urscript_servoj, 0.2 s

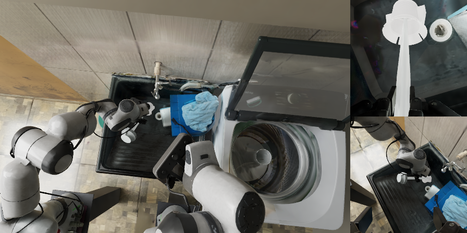R joints 8 -54 -12 -130 17 94 -58, 310 -238 1060, 28 46 -84, 85 -53 0, 88. L joints -14 51 -14 -107 24 155 -28, 528 -1 394, -1 -1 -100, -30 -95 1, 23. Camera 282 -260 1749, 22 2 -98, 11 -99 0
servoj([0.1464, -0.9448, -0.2129, -2.2661, 0.3038, 1.6336, -1.0089]) # right
rq_move(1) # right
servoj([-0.2436, 0.8855, -0.2381, -1.8734, 0.4260, 2.6999, -0.4920]) # left
rq_move(189) # left

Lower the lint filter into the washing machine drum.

rq_move(0) # right
servoj([-0.2542, 0.8799, -0.2247, -1.8761, 0.4293, 2.7017, -0.4978]) # left
rq_move(255) # left
